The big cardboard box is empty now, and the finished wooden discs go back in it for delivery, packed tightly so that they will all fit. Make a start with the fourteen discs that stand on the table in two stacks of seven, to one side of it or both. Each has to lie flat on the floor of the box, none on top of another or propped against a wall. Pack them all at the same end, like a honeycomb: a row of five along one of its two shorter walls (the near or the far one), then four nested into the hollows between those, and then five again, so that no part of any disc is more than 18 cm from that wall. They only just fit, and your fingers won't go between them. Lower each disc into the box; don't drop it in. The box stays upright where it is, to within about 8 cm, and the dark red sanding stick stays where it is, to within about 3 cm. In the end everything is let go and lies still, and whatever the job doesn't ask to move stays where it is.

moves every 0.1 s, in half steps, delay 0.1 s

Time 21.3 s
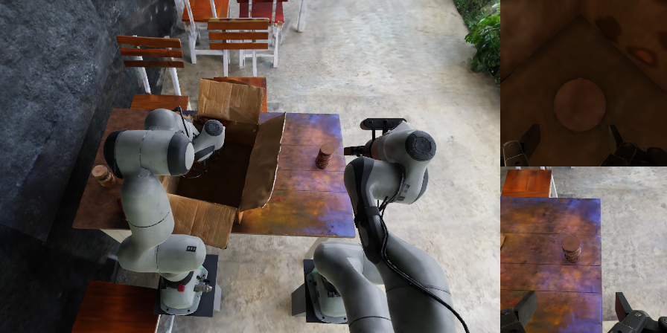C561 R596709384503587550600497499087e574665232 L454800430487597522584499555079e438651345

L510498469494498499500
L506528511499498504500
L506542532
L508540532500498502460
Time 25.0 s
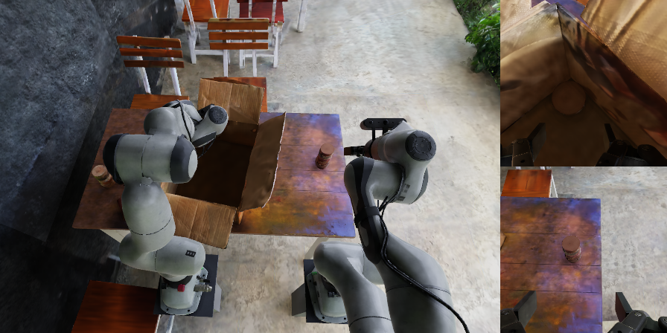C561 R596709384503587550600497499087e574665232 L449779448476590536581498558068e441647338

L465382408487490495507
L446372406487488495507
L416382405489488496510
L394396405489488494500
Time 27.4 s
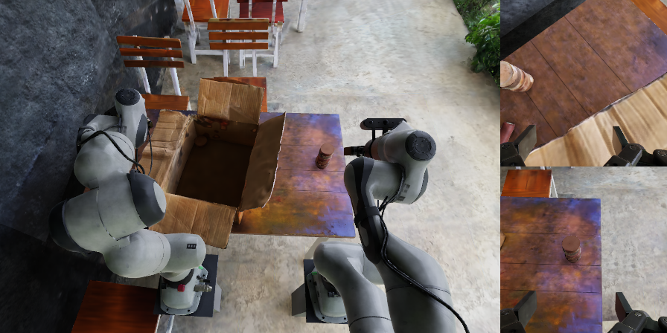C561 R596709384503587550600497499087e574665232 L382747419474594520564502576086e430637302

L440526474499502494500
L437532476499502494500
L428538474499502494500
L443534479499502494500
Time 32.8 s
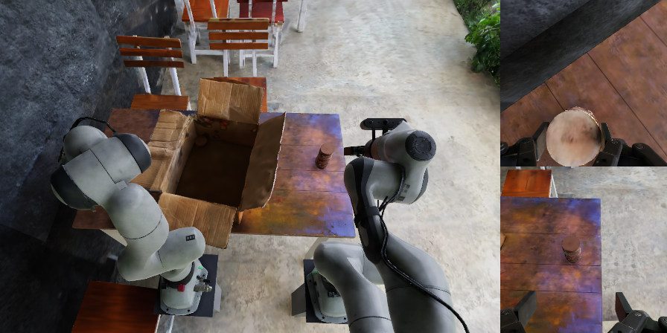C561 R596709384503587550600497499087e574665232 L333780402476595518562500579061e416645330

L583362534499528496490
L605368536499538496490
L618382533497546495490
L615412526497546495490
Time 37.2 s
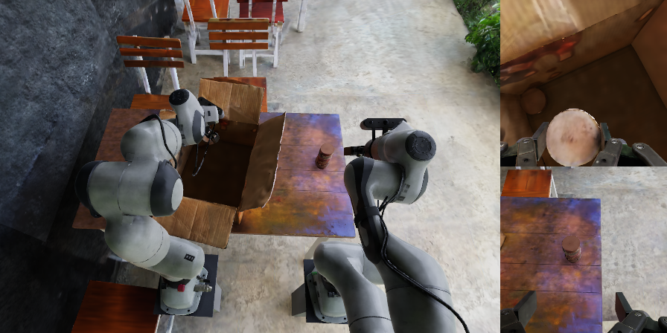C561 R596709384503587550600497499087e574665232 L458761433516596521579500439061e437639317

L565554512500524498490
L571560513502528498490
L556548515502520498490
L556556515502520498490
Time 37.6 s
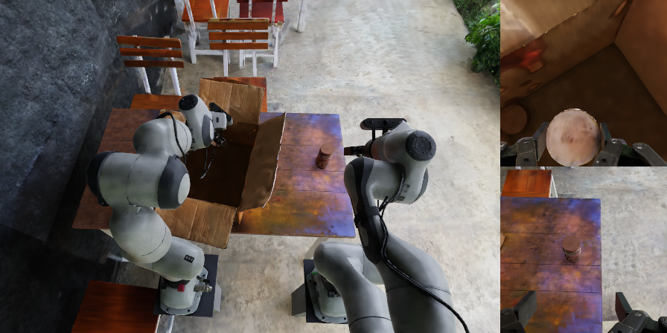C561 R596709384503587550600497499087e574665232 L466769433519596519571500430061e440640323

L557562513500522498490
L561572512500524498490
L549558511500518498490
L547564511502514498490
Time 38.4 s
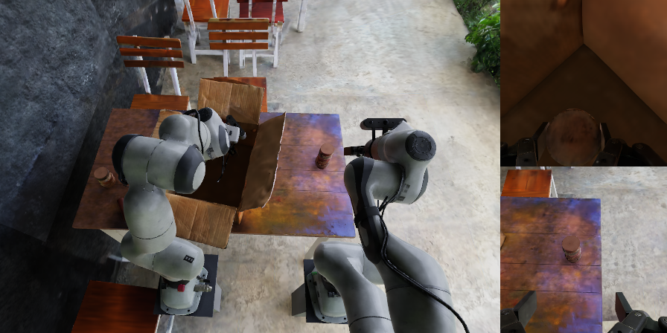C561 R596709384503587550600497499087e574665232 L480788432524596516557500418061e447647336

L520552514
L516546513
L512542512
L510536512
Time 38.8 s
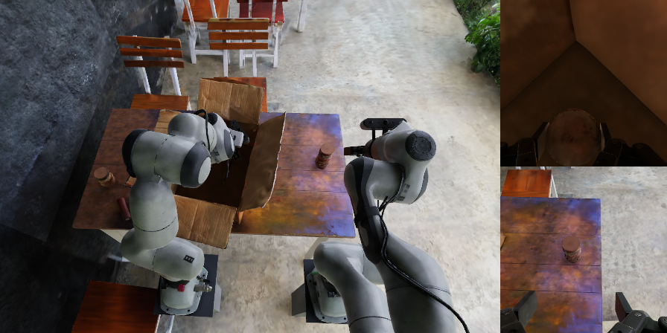C561 R596709384503587550600497499087e574665232 L483796432523596515555500417061e450651343

L508530512
L508524512
L508522510
L508522510
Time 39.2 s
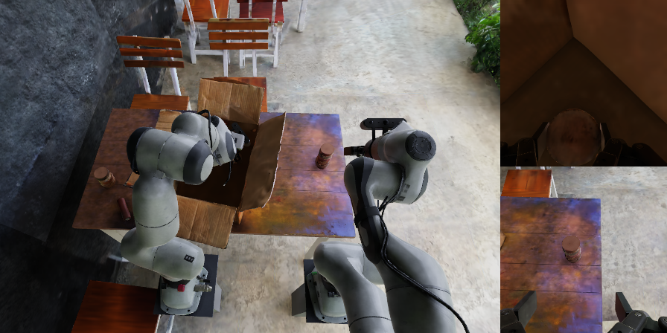C561 R596709384503587550600497499087e574665232 L484800432523596515555499417061e451653346

L508522510
L506518509
L504512511
L502508511
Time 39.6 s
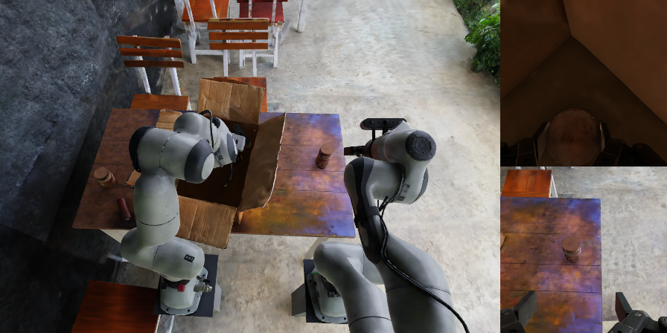C561 R596709384503587550600497499087e574665232 L485802432524596515555499417061e451654347

L502504511
L502504511
L502504509
L502504509
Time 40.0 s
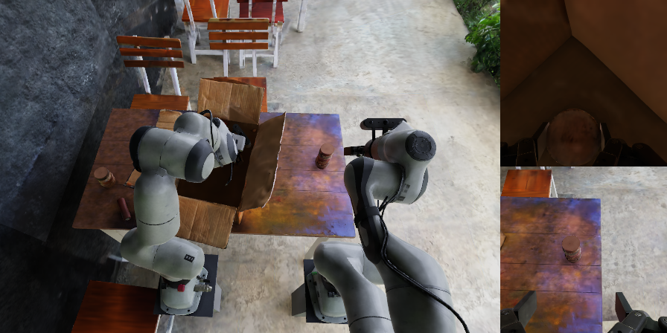C561 R596709384503587550600497499087e574665232 L485802432524596515555499417061e451654348

L503504507
L501504504
hold
hold
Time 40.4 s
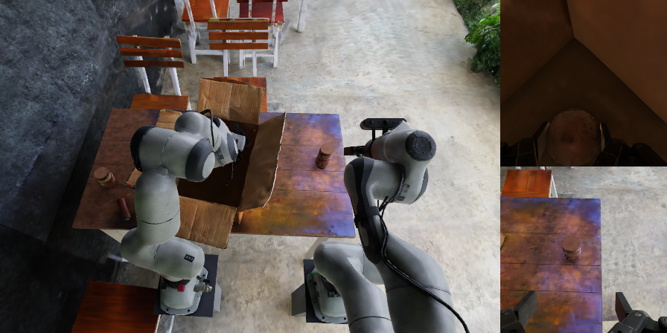C561 R596709384503587550600497499087e574665232 L485803433524596515555500417061e451655348

hold
hold
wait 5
L500498498500500500516
L500498498500500500516
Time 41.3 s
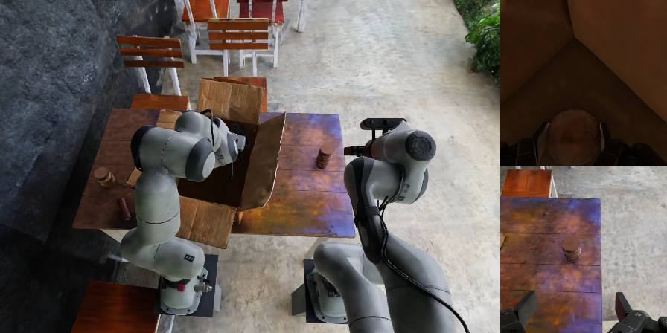C561 R596709384503587550600497499087e574665232 L485803433524596515555500417061e451655349

L500498498500500500516
L500498498500500500510
hold
hold
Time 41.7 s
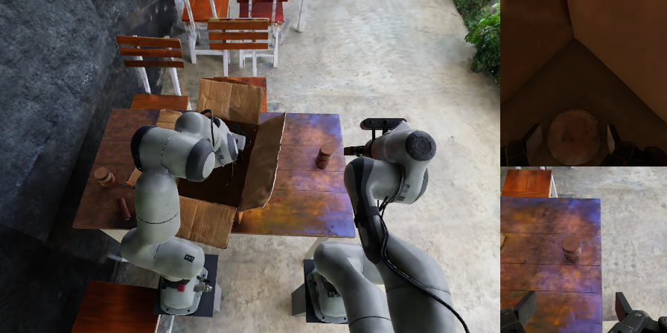C561 R596709384503587550600497499087e574665232 L485803433524596516555500417076e451655348

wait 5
L478488477500500502500
L457480457497500506500
L450476450497500507500
L437468435494502509500
L429462425494502511500
L435466427492502511500
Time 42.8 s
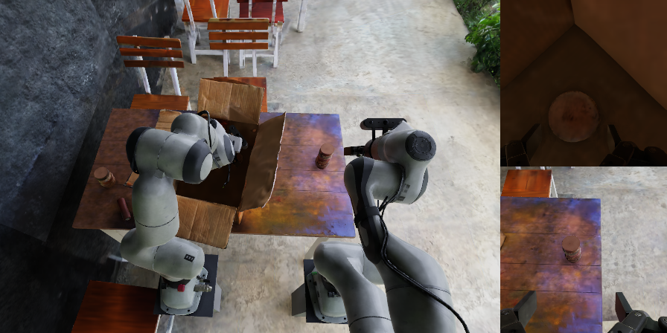C561 R596709384503587550600497499087e574665232 L478801428522597515556500417076e449652344

L460494462495502505500
L490522500498500500500
L504532513
L505530515498502498460
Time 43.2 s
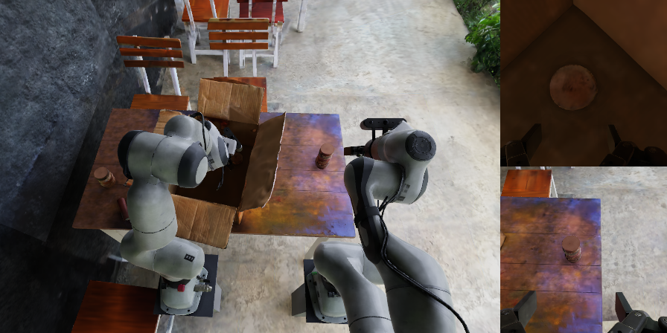C561 R596709384503587550600497499087e574665232 L474799425520597514556500417076e448649341

L503526517500500500460
L501518514500500500460
L502514513500500500472
L502512511500500500487
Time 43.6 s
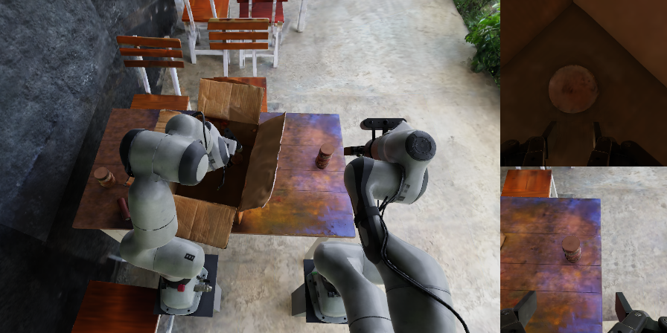C561 R596709384503587550600497499087e574665232 L474801425521597514555500417040e448650343

L500512510
L500512508
L501510506
L501506504
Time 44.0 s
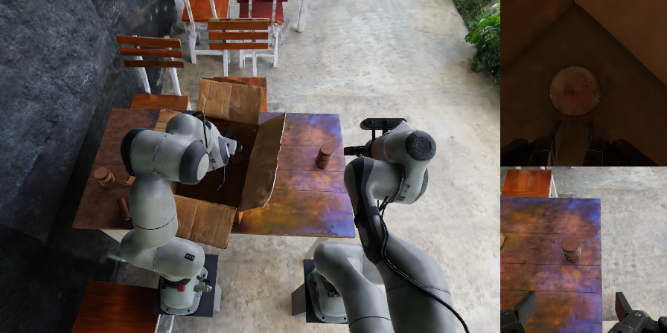C561 R596709384503587550600497499087e574665232 L475802426521597514555500417031e448651344

hold
hold
hold
L498498498
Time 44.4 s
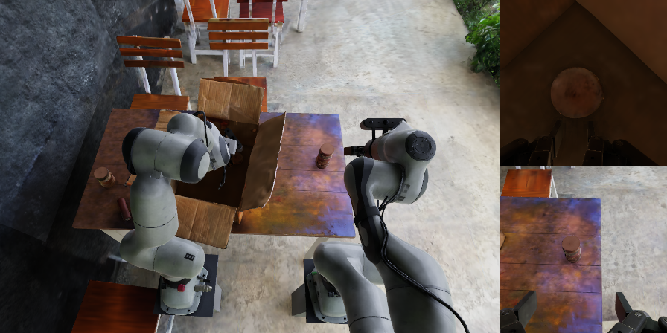C561 R596709384503587550600497499087e574665232 L475803427521597514555500417031e448652345

L517498509503500494500
L537500521506500491500
L553502530509500487500
L558508537509500485500
L562510540509500485500
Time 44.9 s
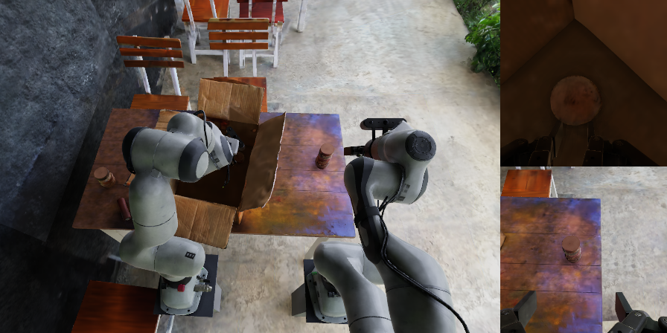C561 R596709384503587550600497499087e574665232 L481802430526595518555500417031e447653347

L559512542509500485500
L561510544509500485500
L561508544509500483500
L554508539509500485500
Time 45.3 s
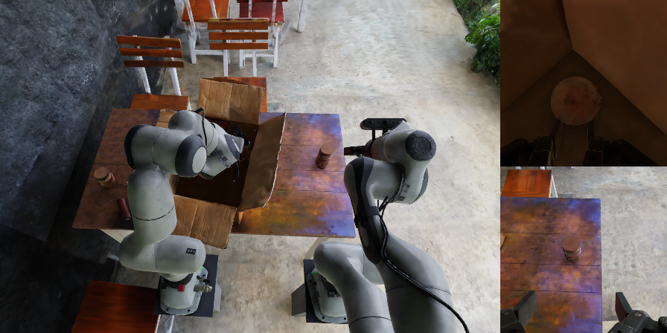C561 R596709384503587550600497499087e574665232 L490802436534591522555500417031e445657352

L544508535506500489500
L532508526505500493500
L523506519503500494500
L516504511
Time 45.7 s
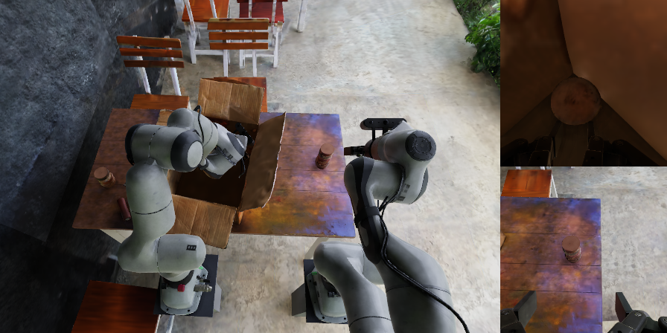C561 R596709384503587550600497499087e574665232 L495803439538589525556500417031e443660356

L513502505
L496490491497502504536
L479480480494502509536
L466434477494502509535
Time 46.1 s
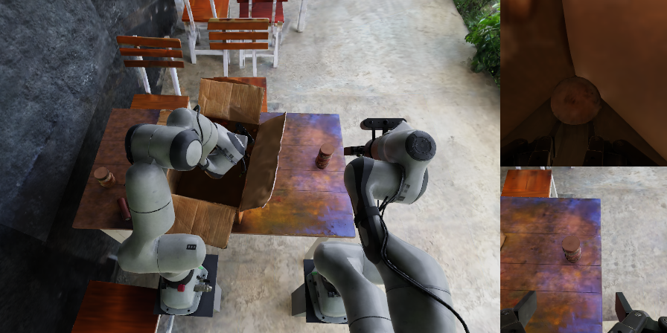C561 R596709384503587550600497499087e574665232 L495803440538589526556500417038e442660356

L460386474495500507523
L442352465493486505511
L424338451493472505500
L435382445493476507500
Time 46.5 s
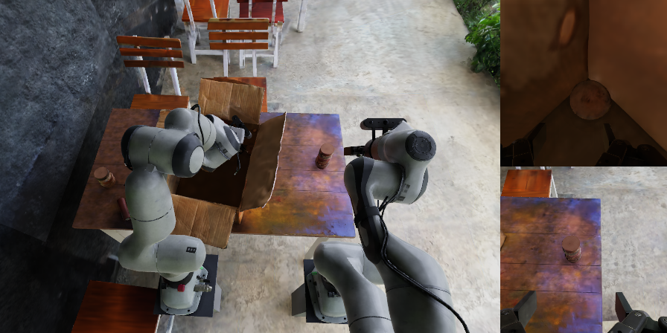C561 R596709384503587550600497499087e574665232 L489788443535590527560501420068e444652346

L422398436491470506500
L413406435491464506500
L390406436489456506505
L378400436489450504505
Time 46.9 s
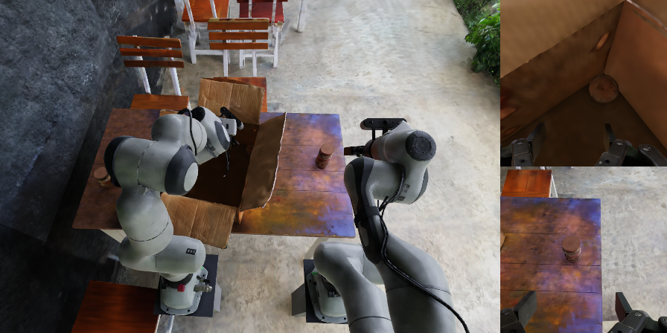C561 R596709384503587550600497499087e574665232 L478775440530591531571501429068e443644332

L384410435491454504507
L394424435491458502500
L404440437491462502500
L429460446493472503500
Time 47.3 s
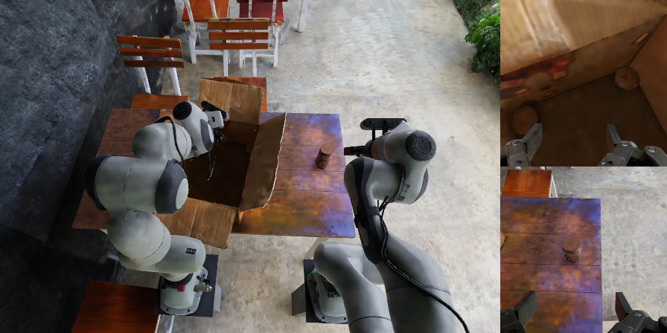C561 R596709384503587550600497499087e574665232 L462763437521591534585500447075e439639318

L426466449493474503500
L422468451491472502500
L410466450491468502500
L425468453493474503500
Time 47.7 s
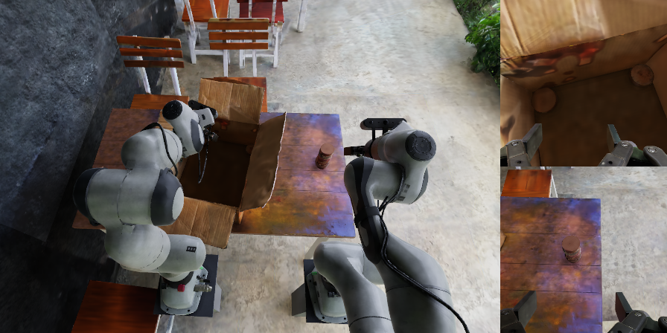C561 R596709384503587550600497499087e574665232 L450757433516592535592500460075e438637310

L424468451493474503505
L420470448493472503505
L410470448493468503505
L426476451493474503500
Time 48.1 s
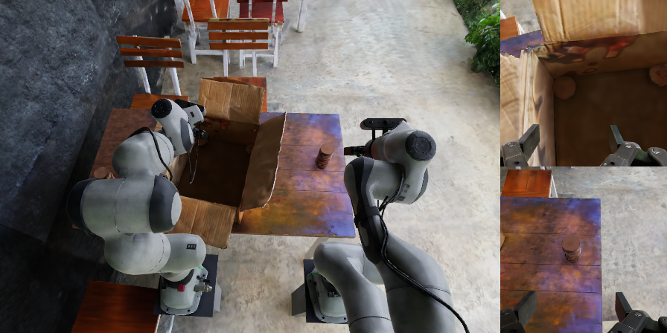C561 R596709384503587550600497499087e574665232 L438754431511593536596500472080e437637305

L424476451493474503500
L420478450494472501500
L410478448494468501500
L426482451494474501500
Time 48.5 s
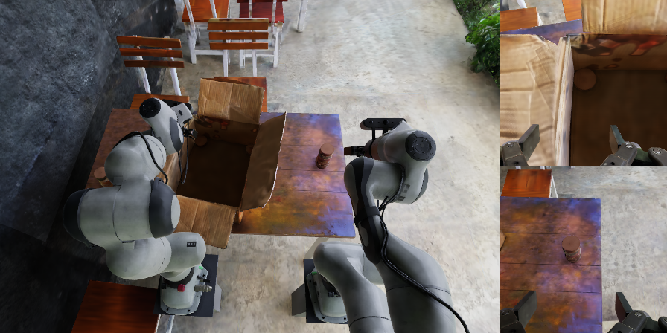C561 R596709384503587550600497499087e574665232 L428751429507593536598499482080e437637301

L426482451493472503500
L422484451493470503500
L412484449493468503500
L430486452494474501500
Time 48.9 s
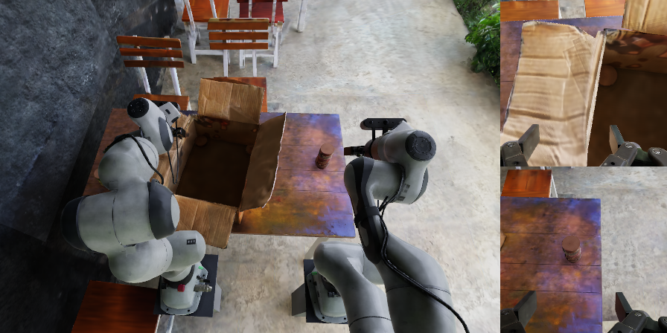C561 R596709384503587550600497499087e574665232 L416749427503593536600499494080e437637299

L425488453494472501506
L423488453494470501506
L411488453494468501506
L431488456494474501500
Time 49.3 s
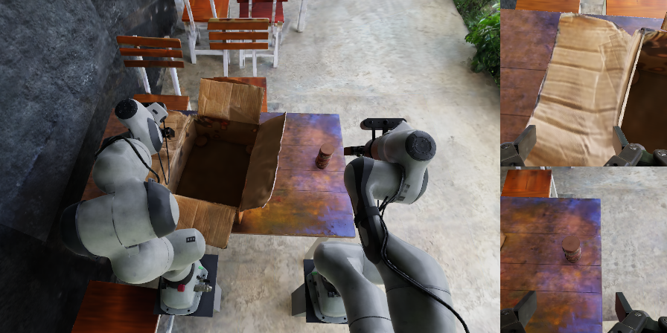C561 R596709384503587550600497499087e574665232 L403749423498594535600499509086e437637298

L429490458494472501500
L424490459494470501500
L412492459494468501500
L429492466494474501500
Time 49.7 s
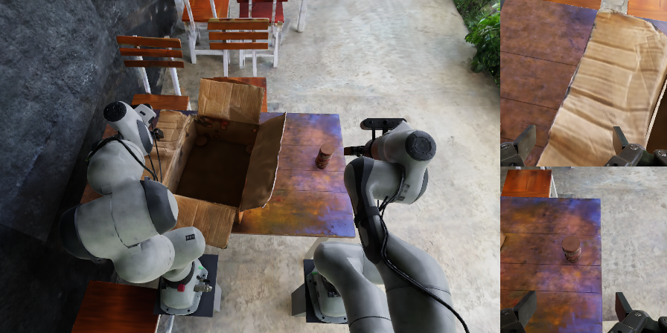C561 R596709384503587550600497499087e574665232 L393749420494594534598499519086e436637298

L427498468494472501500
L422504469492470500500
L411510467492466499500
L426510474492472499500
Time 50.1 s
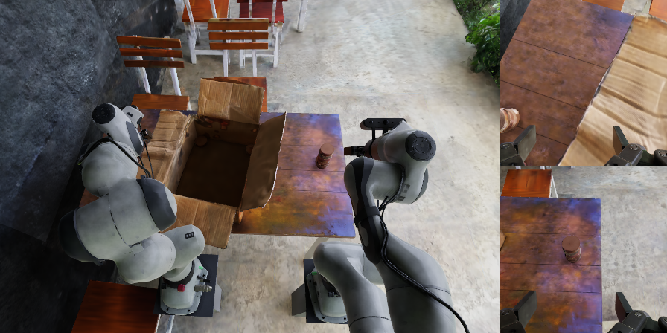C561 R596709384503587550600497499087e574665232 L380748416489594533594499533086e436637299

L423518475492472499500
L421524477492470499500
L409530475492466500500
L424524480494472501500
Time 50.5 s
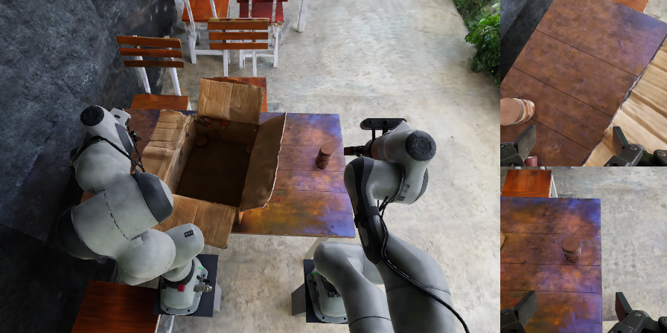C561 R596709384503587550600497499087e574665232 L371750413487594530590498544086e434637301

L424530482494470501500
L422536481496468501500
L412542479496466501500
L428536482496472501500
